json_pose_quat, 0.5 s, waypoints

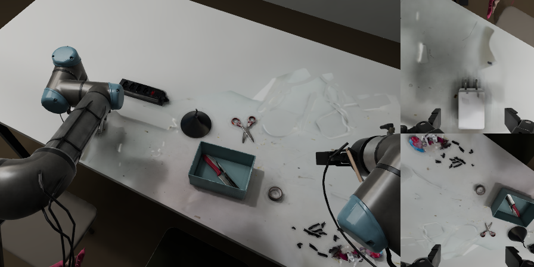R 372 -362 409, 48 2 -88, 0 100 2, 87. L 753 333 58, -1 0 -100, -1 100 0, 87. Camera 2 -31 1105, 54 -2 -84, -4 -100 0
{"right": {"position": [0.372, -0.362, 0.409], "rotation": [0.246, 0.001, 0.969, 0.010], "gripper": 0.087}, "left": {"position": [0.753, 0.333, 0.058], "rotation": [0.005, 0.003, -1.000, 0.001], "gripper": 0.087}}

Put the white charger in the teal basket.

{"left": {"position": [0.758, 0.333, 0.021], "rotation": [0.004, -0.002, -1.000, 0.002], "gripper": 0.068}}
